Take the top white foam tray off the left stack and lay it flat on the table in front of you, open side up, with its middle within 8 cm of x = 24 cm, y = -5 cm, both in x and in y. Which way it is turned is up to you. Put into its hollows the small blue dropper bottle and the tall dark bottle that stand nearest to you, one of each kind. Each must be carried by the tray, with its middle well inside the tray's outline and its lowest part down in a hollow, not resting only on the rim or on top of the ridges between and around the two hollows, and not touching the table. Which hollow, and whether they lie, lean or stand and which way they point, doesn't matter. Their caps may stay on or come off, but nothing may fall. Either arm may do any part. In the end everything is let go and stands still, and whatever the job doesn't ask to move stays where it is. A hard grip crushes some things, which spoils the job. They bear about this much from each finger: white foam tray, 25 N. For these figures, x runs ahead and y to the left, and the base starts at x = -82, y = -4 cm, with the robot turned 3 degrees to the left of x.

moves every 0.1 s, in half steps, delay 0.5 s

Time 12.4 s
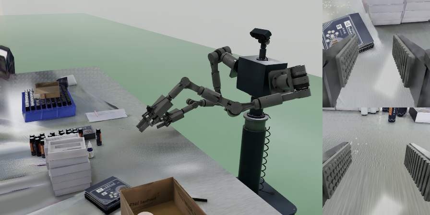C521 R487717743416528454452500588056e612704828 L471668618431567473465501594037e594645632 E500536

B518503499
B518503498
B518502498
B517502498
B517502498
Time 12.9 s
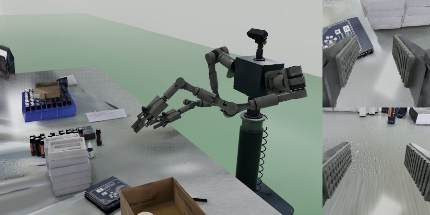C521 R481717740415528455453500588056e607704825 L465668616431567474465501594037e588645629 E500536

B517502499
B518502499
B518502498
B518502498
B518503498
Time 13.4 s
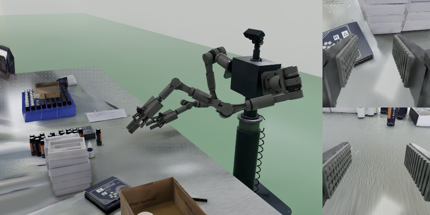C521 R475717738415528455453500588056e602704823 L459668614430567474466501594037e582645626 E500536

B518503498
B518503498
B518502498
B518502499
B517502499
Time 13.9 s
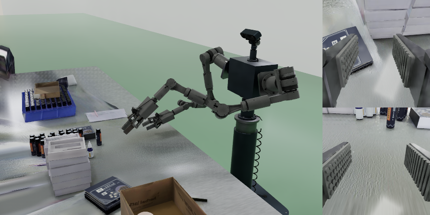C521 R470717736415528455453500588056e597704820 L454668612430567474466501594037e577645624 E500536

B517502499
B517502498
B518502498
B518502498
B518502498
